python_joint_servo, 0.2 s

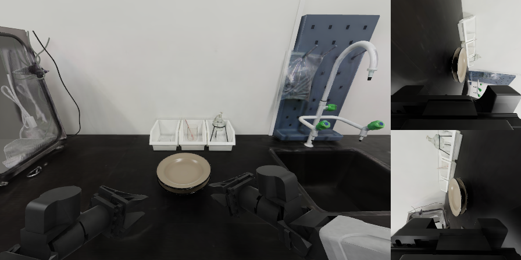R joints 25 96 55 19 -4 86, 424 -46 148, 81 45 -37, -31 -22 -93, 30. L joints -10 81 38 20 12 -81, 386 154 133, 85 -37 -38, 32 -21 92, 48. Camera 91 14 512, 90 -1 -44, -1 -100 1
right.servo_j([0.435, 1.681, 0.965, 0.328, -0.067, 1.501])
right.gripper.move(0.030)
left.servo_j([-0.181, 1.407, 0.658, 0.351, 0.218, -1.413])
left.gripper.move(0.048)

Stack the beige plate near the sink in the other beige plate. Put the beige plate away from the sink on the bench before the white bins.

right.servo_j([0.434, 1.650, 0.945, 0.290, -0.063, 1.482])
right.gripper.move(0.031)
